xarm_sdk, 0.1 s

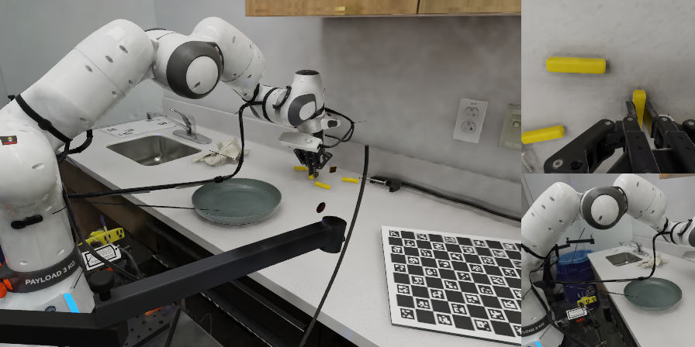R 804 -41 18, 22 3 -97, -11 99 1, 15. Camera -133 -690 484, 67 64 -38, 69 -72 0
arm.set_servo_cartesian([803.5, -41.2, 17.9, 179.7, 13.0, -173.8])
arm.set_gripper_position(145)

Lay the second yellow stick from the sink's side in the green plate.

arm.set_servo_cartesian([805.9, -40.9, 19.4, 180.2, 14.0, -173.7])
arm.set_gripper_position(0)
